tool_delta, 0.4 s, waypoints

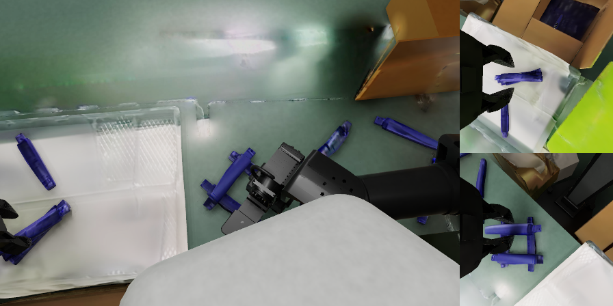R 80 811 142, 0 100 0, -79 0 62, 34. L -447 781 75, 0 100 0, -58 0 82, 58. Camera 869, 0 95 30, 100 0 0

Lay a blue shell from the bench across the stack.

R500501504500500500466 L500500509500500500501
